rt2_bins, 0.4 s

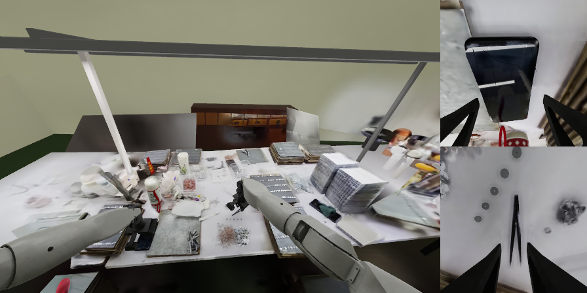R 714 -98 29, 0 1 -100, 81 58 0, 35. L 561 439 37, 15 2 -99, -4 100 1, 90. Base. Camera 150 57 828, 86 -2 -52, -1 -100 2

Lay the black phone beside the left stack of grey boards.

0 130 123 124 127 128 126 155 129 125 129 127 128 127 0 128 128 128
